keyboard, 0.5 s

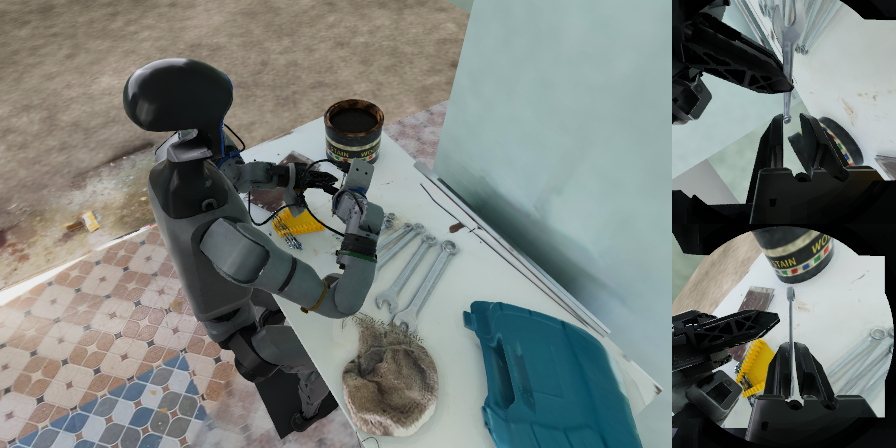R 6 693 634, -16 61 78, 90 41 -13, 5. L -11 682 669, 94 30 16, -34 86 38, 18. Camera 783, 0 78 62, 100 0 0

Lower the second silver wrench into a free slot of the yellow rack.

R> a11 f5 w1 k3 q9 l5 x5 L> a22 f10 s3 k2 e11 j5 x1
